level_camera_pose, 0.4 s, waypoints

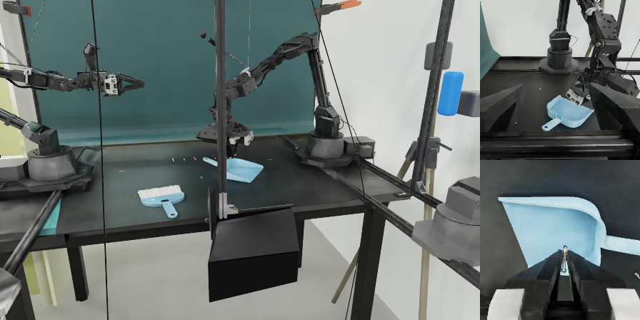R -28 345 1084, 12 96 26, -90 0 43, 3. L -307 117 1086, 97 0 24, 24 -3 -97, 65. Camera 425, 0 32 95, 100 0 0
R493586521512596526410500543003 L423529522597500524524497403065

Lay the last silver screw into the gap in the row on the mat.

R474588556504596529401501510002 L423529522597500524524498403065
